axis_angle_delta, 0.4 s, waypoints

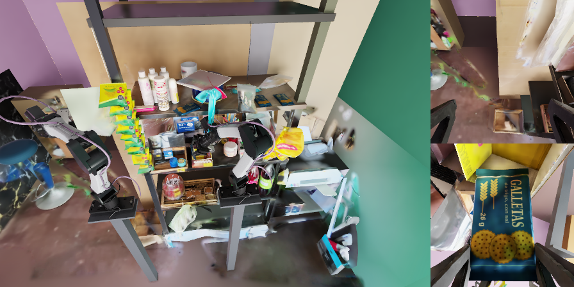R 233 -95 524, 25 64 -72, -91 -8 -40, 60. L 273 470 692, 83 -2 -56, -1 -100 3, 90. Camera -606 -110 1281, 75 -10 -65, -13 -99 0

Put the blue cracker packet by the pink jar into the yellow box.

right position: 0.0 0.0 -0.1; rotation: -0.71 0.70 -0.13 0.2; gripper: 8.9
left position: 0.0 0.0 0.0
